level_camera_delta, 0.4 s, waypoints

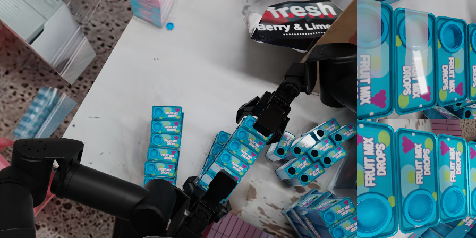R 203 932 155, -31 86 -40, -80 0 60, 88. L 83 931 -3, 28 88 38, 80 0 -60, 87. Camera 1057, 0 98 20, 100 0 0

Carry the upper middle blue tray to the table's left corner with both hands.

R520428508501517500485 L499427527500516500484
